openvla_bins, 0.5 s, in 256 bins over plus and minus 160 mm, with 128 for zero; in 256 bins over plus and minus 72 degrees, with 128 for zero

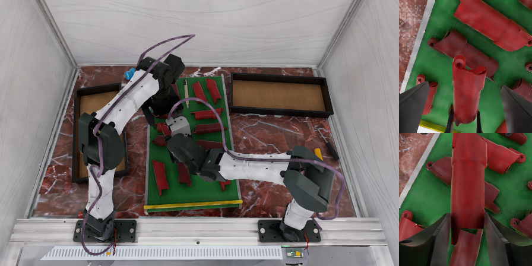R -78 41 935, -42 -42 80, 88 -41 25, 35. L -124 -46 952, -14 35 93, 88 -39 28, 74. Camera 952, 1 -51 -86

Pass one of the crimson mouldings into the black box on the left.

128 127 128 128 128 128 47 128 128 128 127 128 128 212
